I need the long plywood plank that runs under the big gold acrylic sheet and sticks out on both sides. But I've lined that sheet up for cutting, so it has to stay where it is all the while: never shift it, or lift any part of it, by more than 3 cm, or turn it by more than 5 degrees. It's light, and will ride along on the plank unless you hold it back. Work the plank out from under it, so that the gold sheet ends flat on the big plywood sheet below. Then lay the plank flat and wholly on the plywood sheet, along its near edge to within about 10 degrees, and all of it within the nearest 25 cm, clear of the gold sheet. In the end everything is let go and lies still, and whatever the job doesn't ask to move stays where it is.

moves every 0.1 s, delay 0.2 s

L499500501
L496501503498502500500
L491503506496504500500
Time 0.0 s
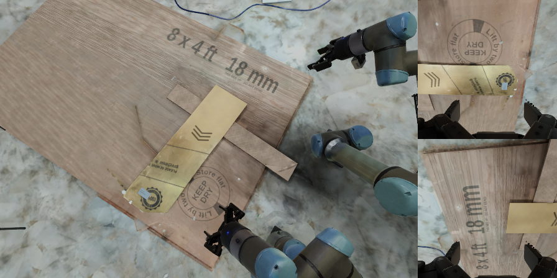C574 R604698396460587527442498419087 L500696242459587527444499417087

L486504509494507501500
L481507512493509501500
L476508514492512501500
L471512516490514500500
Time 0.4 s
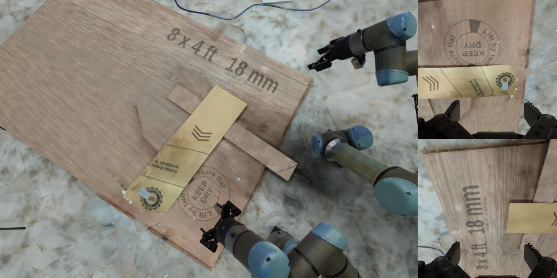C574 R604698396460587527442498419087 L497698244460588525439495421087

L467515517489516500500
L463519519488517500500
L459523519488518500500
L456528519488520499500
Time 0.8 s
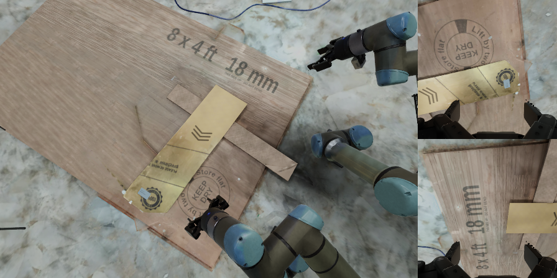C574 R604698396460587527442498419087 L486702250464591520426486434087

L453533517487521498500
L451538515487523497500
L449543513488523497500
L448548510489524496500
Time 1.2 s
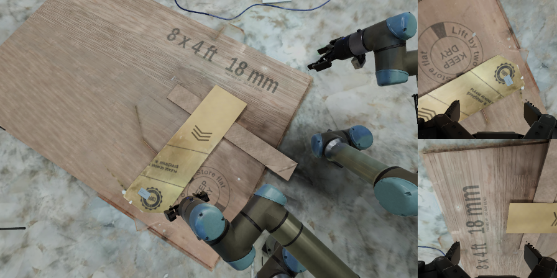C574 R604698396460587527442498419087 L471713256470594514412478458087

L447553508489524496500
L448556505490524495500
L450559502491524495500
L452562498492524494500
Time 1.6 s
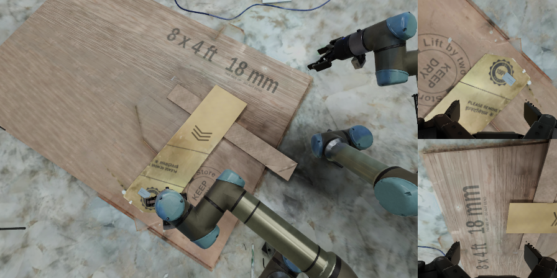C574 R604698396460587527442498419087 L452731260478597508403479489087

L455564495493523494500
L457565492494522494500
L462565490495521494500
L466563488496520495500
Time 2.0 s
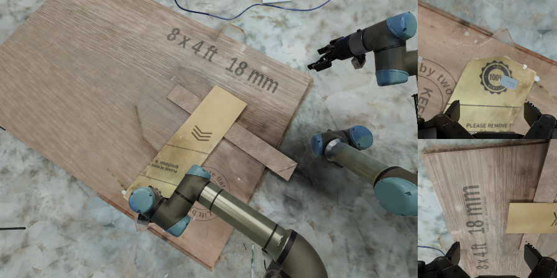C574 R604698396460587527442498419087 L435753259487599503403486520087

L471559487497519495500
L474555487498517495500
L479550488498515495500
L483543489499512496500
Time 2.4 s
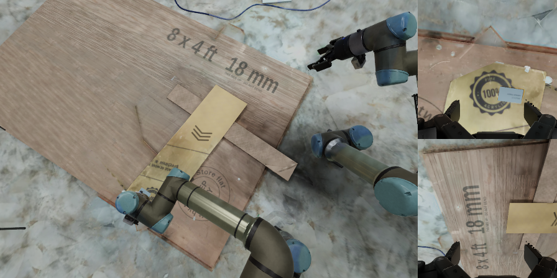C574 R604698396460587527442498419087 L423775255494600501410494544087

L487535490499510497500
L490526492500507498500
L494516495500504498500
L497507498
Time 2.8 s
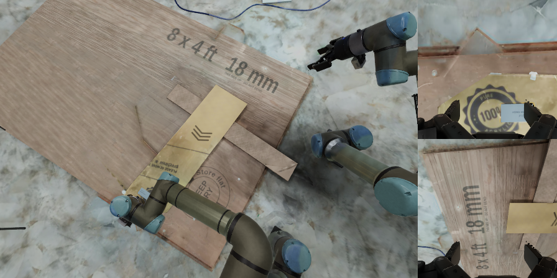C574 R604698396460587527442498419087 L418790251499600500418499557087

L499502499
hold
hold
hold
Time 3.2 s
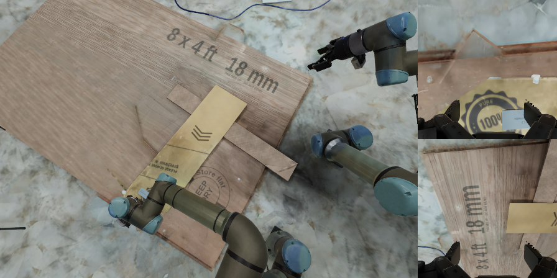C574 R604698396460587527442498419087 L417793250500600500419500559087

R499499502
R496496506501498499500
R491491514501495498500
R484487522502492496500
R478485531503490495500
R469484537504488495500
R461485544504485494500
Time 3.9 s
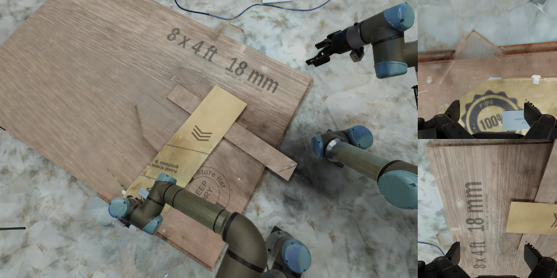C574 R600695401461588526447501415087 L417793250501600500419500559087

R450489549505483493500
R439494553506482492500
R426501554507481492500
R413510552507479492500
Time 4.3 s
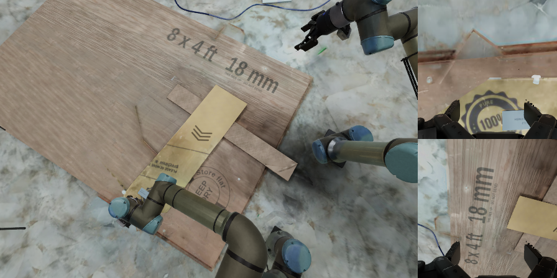C574 R585691417463590524464510407087 L417793250501600500419500559087

R401521548507478492500
R391531541507478492500
R382543532508478492500
R376555520509477492500
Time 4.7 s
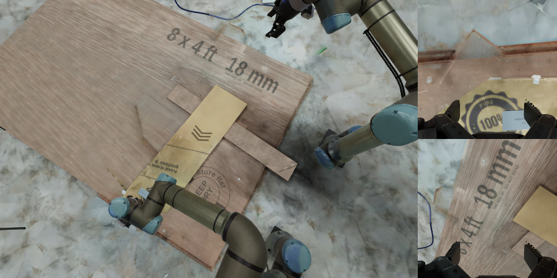C574 R554695435466591522491520403087 L417793250501600500419500559087

R372566507509477493500
R372575493509477493500
R375582479508478493500
R382588466509478493500
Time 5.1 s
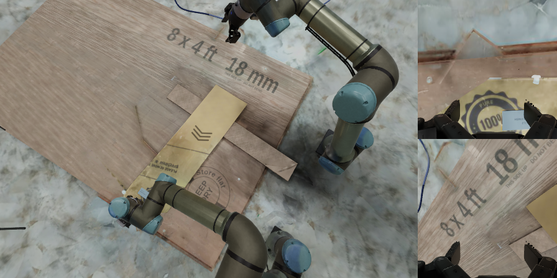C574 R509715442468592523520530407087 L417793250501600500419500559087

R390591455508480494500
R402592447508481495500
R414589442507483496500
R428585440507484496500
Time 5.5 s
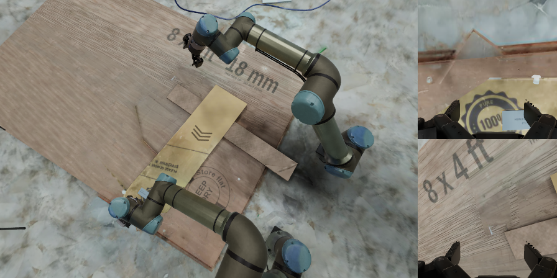C574 R468746429470592525546537419087 L417793250501600500419500559087

R441577442507486497500
R453566447506487497500
R465555455505490498500
R476541465503493498500
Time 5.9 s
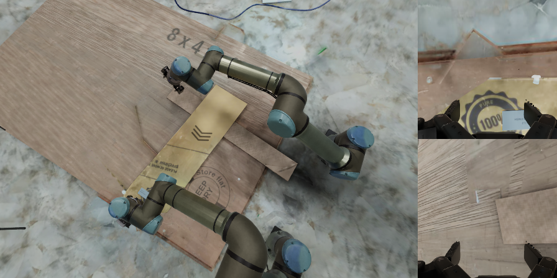C574 R442775409469591527562541433087 L417793250501600500419500559087

R486526479502496499500
R494512491
R498505497
hold
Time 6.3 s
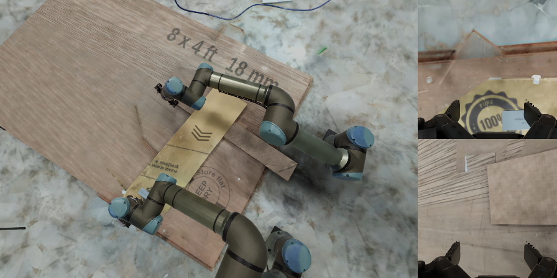C574 R434788397468591528569542441087 L417793250501600500419500559087

hold
hold
hold
R501504500 L495501504504500507474
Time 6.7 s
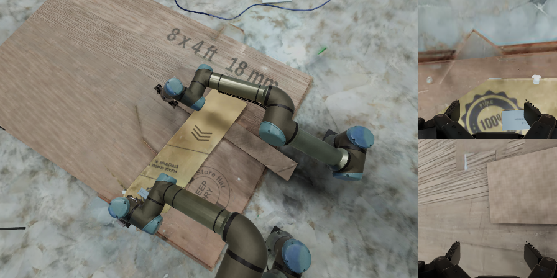C574 R434789397468591528569542441087 L417793250501600500419500559087

R503507500 L491502507508500512474
R503508501 L491501507509500512474
R504504502 L491499506508500511489
R504502503 L492500506508500511500
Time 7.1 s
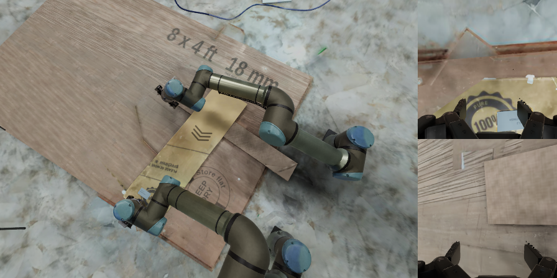C574 R435791397469591527569542441087 L415794251492600506419490558066

R505504502 L492500506509500512500
R504503502 L492500505509500512500
R503503502 L493500505508500511500
R503503502 L493500505507500511500
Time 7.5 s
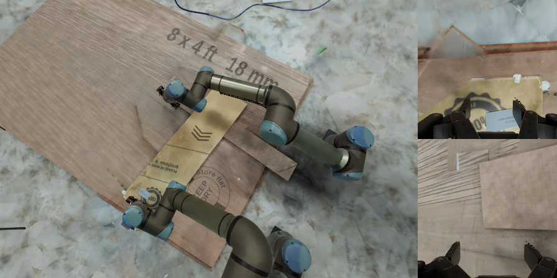C574 R436793397469591527569542441087 L412795253478596516422473556061

R502501502 L495499504506500508500
R502501501 L495501503506500508500
R501501501 L496502503506500508500
R500502501 L496502503506500508500
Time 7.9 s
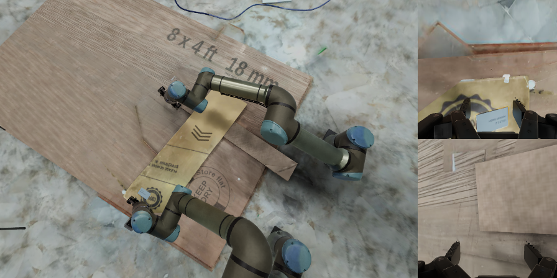C574 R437796397469591527569542441087 L410795255467591524426459554061

R500501501 L496502503505500507500
R500501501 L497501502504500506500
R500503501 L498502501503500504500
R500503501 L500502500
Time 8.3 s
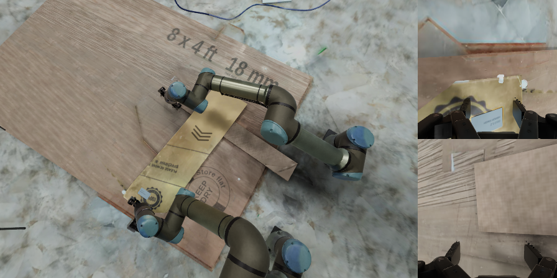C574 R437796397468591528569542441087 L408796256458586530431448550061

R500504501 L499503500
R500504501 L500503501
R500504501 L499503501501500501500
R500504501 L499502501
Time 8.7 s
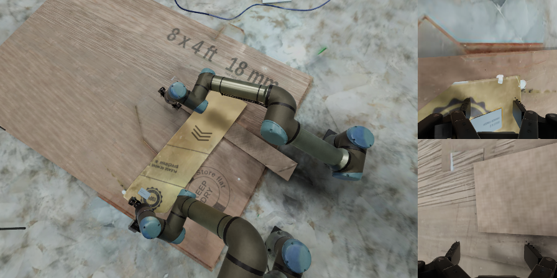C574 R437797397468591528569542441087 L408797256456584532432446549061

R500503501 L500502501
R500503501 L500502500
R500503501 L500502500500500501500
R501504501 L499503501
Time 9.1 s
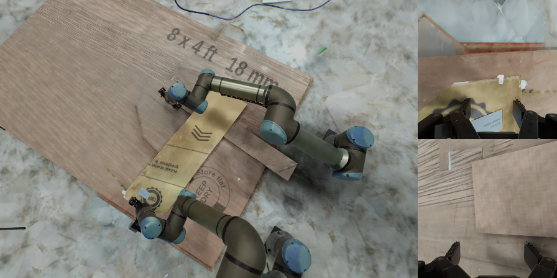C574 R437798397468591528569542441087 L408797256455583533433445549061

R501504501 L500503501501500502500
R501504501 L500502501
R500503501 L500501501
R500503501
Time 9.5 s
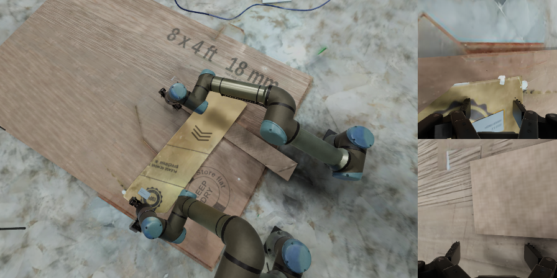C574 R437799398468591528569542441087 L408798256454582533433443549061

R500502501
hold
hold
L499501500
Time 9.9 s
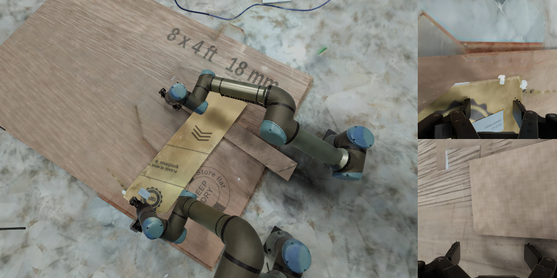C574 R437800398468591528569542441087 L408799256454582534434443548061

L500502500
L500502500
L500502500
L501502500
L501502500
L501502500
L501502500
L501502500
L501502500
L501502500
L501502500
L501502500
L501502500
L501502500
R501500501 L501502500
R502500502 L501502500
R503500503 L501502500
R502498503 L501502500
R502497503 L501502500
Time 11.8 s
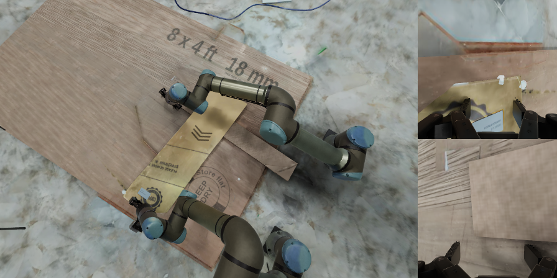C574 R438801398468591527569542441087 L407799257453582534434442548061

R502497503 L501502500
R502497503 L501502500
R502497503 L501502500
R502496503500501500500 L501502500
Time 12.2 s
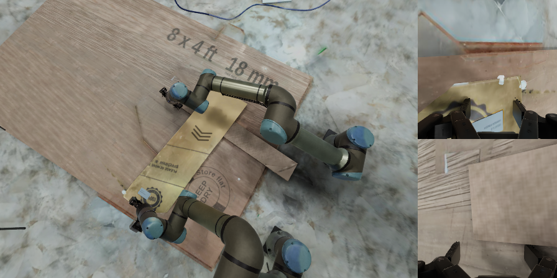C574 R438801399468591527569542441087 L407799257453582534434442548061

R502496503 L501502500
R502497504 L501502500
R502496505 L501502500
R503496505500501501500 L501502500
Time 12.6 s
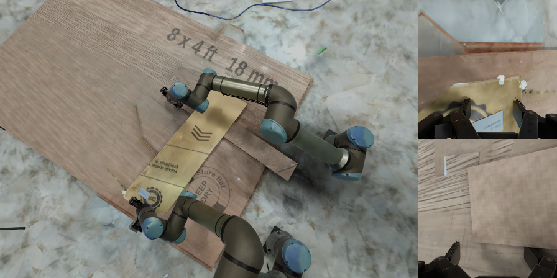C574 R439801400469591527569542440087 L407799257453582534434442548061

R503496504 L501502500
R503497505500502500500 L501502500
R503497506 L501502500
R504497507 L501502500
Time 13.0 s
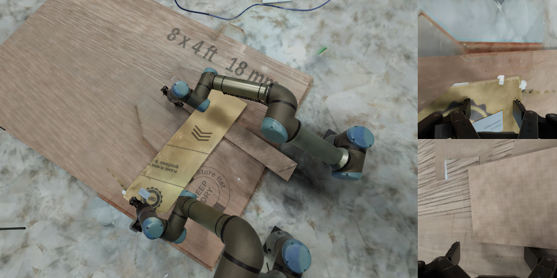C574 R440800401468591528568542440087 L407799257453582534434442548061

R505500506500501500500 L501502500
R506498508500502500500 L501502500
R506497510 L501502500
R508497513501503500500 L501502500
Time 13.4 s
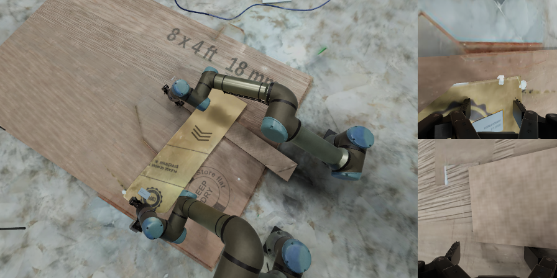C574 R441800403469591528567541439087 L407799257453582534434442548061

R510497513501503500500 L501502500
R511497514501504501500 L501502500
R511497514500503501500 L501502500
R510497514 L501502500
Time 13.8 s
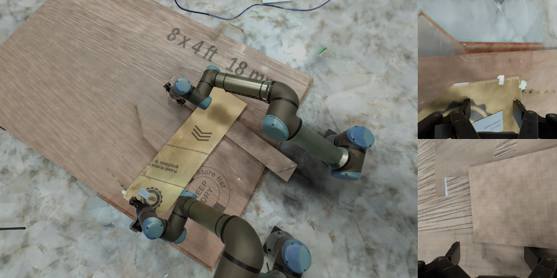C574 R444800407470591529565542437087 L407799257453582534434442548061

R509496513500502500500 L501502500
R508497511500502500500 L501502500
R506497509 L501502500
R506497508500502500500 L501502500
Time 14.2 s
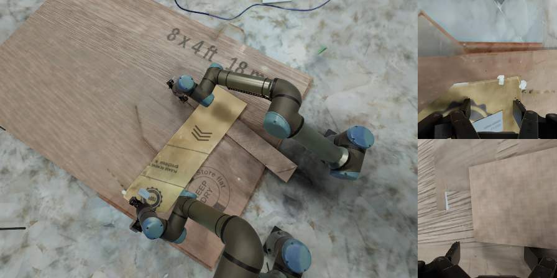C574 R447800412471591530563542435087 L407799257453582534434442548061

R506497507 L501502500
R506497507500503500500 L501502500
R506497507 L501502500
R505497507 L501502500
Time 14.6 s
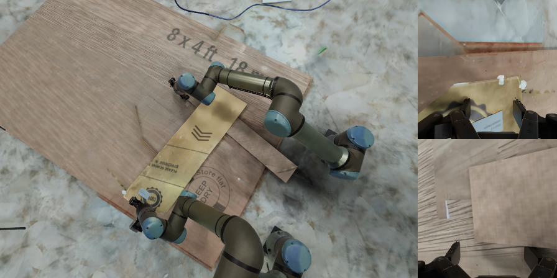C574 R449800414471591530562542434087 L407799257453582534434442548061

R505497506 L501502500
R504497505501501500500 L501502500
R504497504 L501502500
R504497505 L501502500
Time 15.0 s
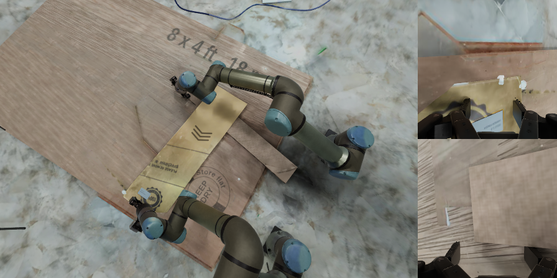C574 R451800416472591531561542433087 L407799257453582534434442548061

R503497504500501500500 L501502500
R503497504 L501502500
R502497503 L501502500
R502497503 L501502500
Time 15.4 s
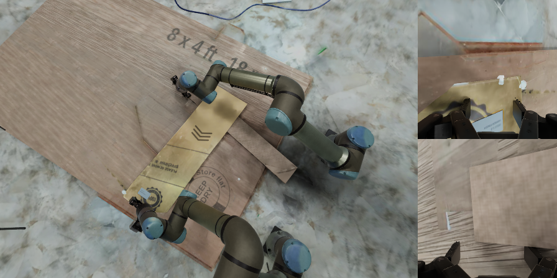C574 R452800418473591532560542432087 L407799257453582534434442548061

R502497503500501500500 L501502500
R502497503 L501502500
R503497503 L501502500
R502497503 L501502500
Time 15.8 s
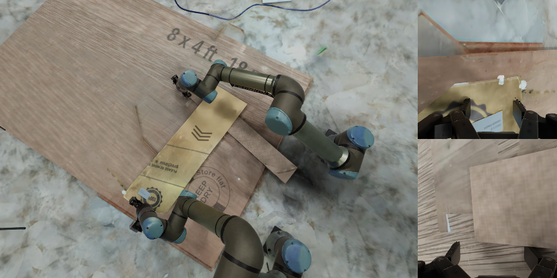C574 R453800418473591532560542432087 L407799257453582534434442548061

R503497503 L501502500
R502497503500501501500 L501502500
R502497503 L501502500
R502497503 L501502500
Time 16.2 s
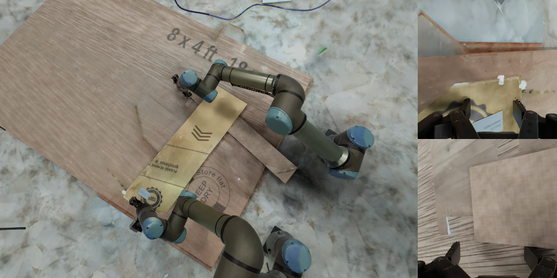C574 R453800419473591532560542431087 L407799257453582534434442548061

R502497503 L501502500
R502497502 L501502500
R501497501 L501502500
R501497501 L501502500
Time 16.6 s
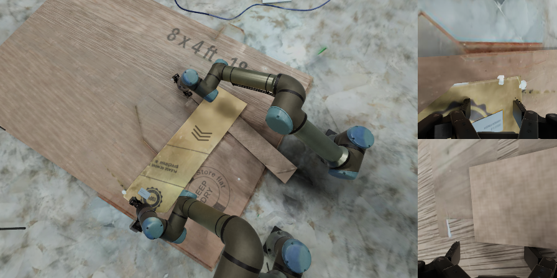C574 R454800420473591532559542431087 L407799257453582534434442548061

R500497501 L501502500
R500497501 L501502500
R500498500 L501502500
L501502500
L501502500
L501502500
L501502500
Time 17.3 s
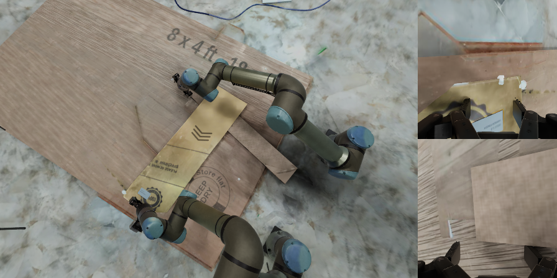C574 R454800420473591532559542431087 L407799257453582534434442548061

L501502500
L501502500
L501502500
R501500501 L501502500
R502500502500501500500 L501502500
R503500503 L501502500
R503500504 L501502500
R503500505500501500500 L501502500
R504500506 L501502500
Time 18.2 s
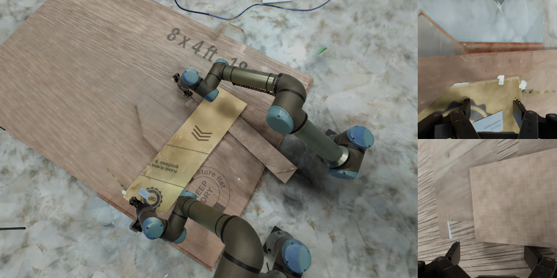C574 R455800421473591532558542430087 L407799257453582534434442548061

R505499506500502500500 L501502500
R505499506 L501502500
R506499507500502500500 L501502500
R507500509500502500500 L501502500
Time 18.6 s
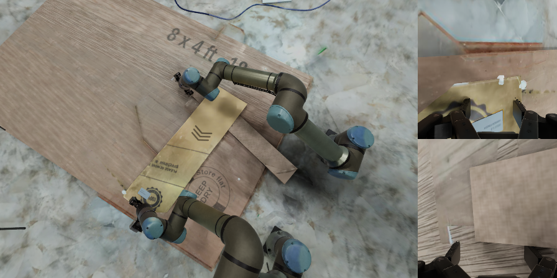C574 R456800422473591532557542430087 L407799257453582534434442548061

R510500512500503500500 L501502500
R511500513500504500500 L501502500
R513500514500504499500 L501502500
R512500513500504499500 L501502500
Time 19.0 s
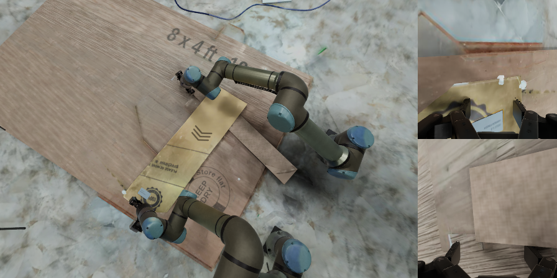C574 R459800425474591533555542428087 L407799257453582534434442548061

R512500513500503500500 L501502500
R512500513500504500500 L501502500
R511499512500503500500 L501502500
R511499511500504500500 L501502500
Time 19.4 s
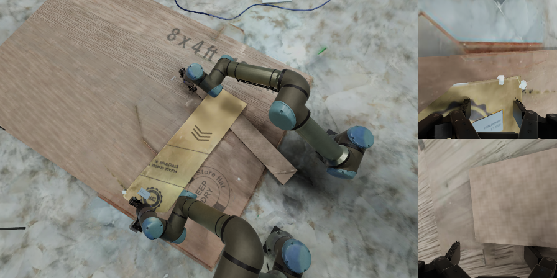C574 R463800429477591534552541425087 L407799257453582534434442548061

R512500511499503500500 L501502500
R513500512499504500500 L501502500
R513500513499504499500 L501502500
R513500512500504499500 L501502500
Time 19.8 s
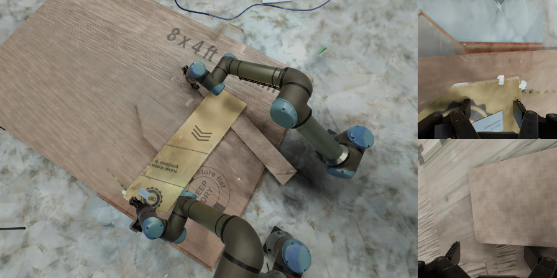C574 R467800433478591534549541423087 L407799257453582534434442548061

R513501513500504500500 L501502500
R512500511500503500500 L501502500
R512500511499504500500 L501502500
R512500510499504500500 L501502500
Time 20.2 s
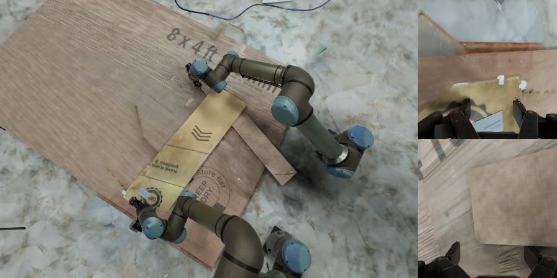C574 R472800437480592535546540421087 L407799257453582534434442548061

R514500512499505500500 L501502500
R514500512500504500500 L501502500
R513499512500504499500 L501502500
R514500511500504499500 L501502500
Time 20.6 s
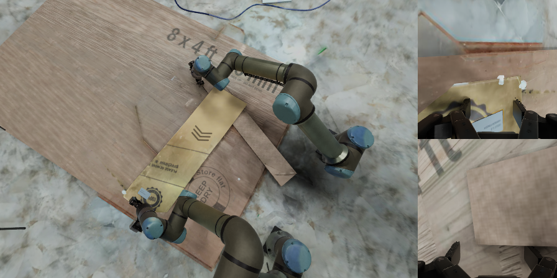C574 R476800441482592535542539418087 L407799257453582534434442548061

R512500510499504500500 L501502500
R512500510499504500500 L501502500
R512500510499504500500 L501502500
R514500510499504499500 L501502500
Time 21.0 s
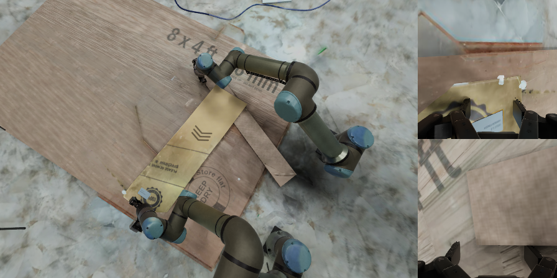C574 R481800444484592535538538416087 L407799257453582534434442548061

R515500511499504500500 L501503500
R515500511499504500500 L500503500
R515501511500505500500 L500502500
R512500509500504500500 L501502500
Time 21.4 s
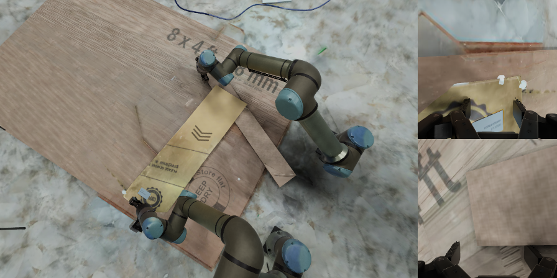C574 R485800447487593534534537414087 L407799257453582534434442548061

R512500509500504500500 L501502500
R513500509499504500500 L501502499
R514500509499504500500 L501502499
R514501509499504499500 L501502500
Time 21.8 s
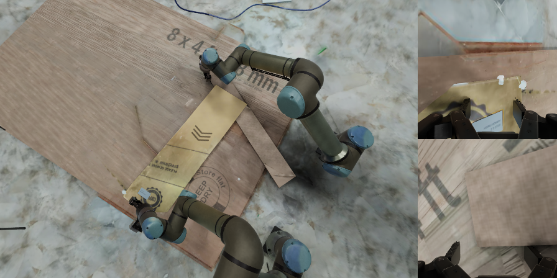C574 R490800450488593535530537412087 L407799257453582534434442548061

R512500508499503499500 L501502500
R511500507499503499500 L501502500
R509499507500503500500 L501502499
R509500506500503500500 L501502499
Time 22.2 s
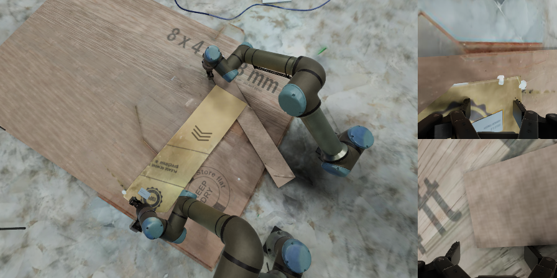C574 R494800453491594534526535410087 L407799257453582534434442548061

R508500506 L501502500
R506500504499502500500 L501502500
R505500503 L501502500
R505500503 L501502499
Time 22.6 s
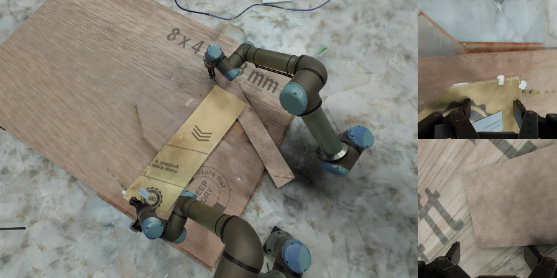C574 R497800455492594534523535409087 L407799257453582534434442548061

R505500504500502500500 L501502499
R505500504 L501502499
R505500504 L501502500
R505500503 L501502500
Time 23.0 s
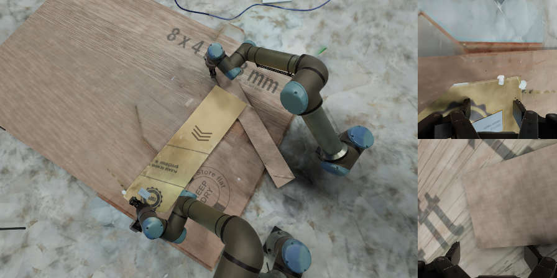C574 R499800456492594533521534409087 L407799257453582534434442548061

R504500503500501500500 L501502500
R503500503 L501502499
R503500503 L501502499
R503500503500501500500 L501502500
